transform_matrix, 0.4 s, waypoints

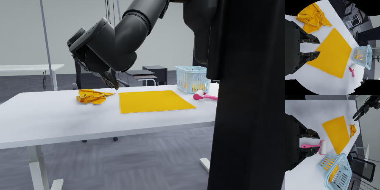R 247 -208 128, 45 60 -66, 80 -59 2, 37. L 282 367 114, 40 -54 -74, -83 -55 -6, 37. Camera -629 433 324, 94 -22 -27, -23 -97 0
right matrix: 0.385 0.805 0.452 0.247 0.542 -0.593 0.596 -0.208 0.747 0.015 -0.664 0.128; gripper: 0.037
left matrix: 0.378 -0.833 0.404 0.282 -0.640 -0.550 -0.536 0.367 0.669 -0.056 -0.742 0.114; gripper: 0.037

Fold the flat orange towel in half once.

right matrix: 0.202 0.952 0.228 0.207 0.674 -0.304 0.673 -0.057 0.710 0.017 -0.704 0.090; gripper: 0.036
left matrix: 0.168 -0.972 0.161 0.229 -0.801 -0.230 -0.552 0.324 0.574 -0.037 -0.818 0.072; gripper: 0.036
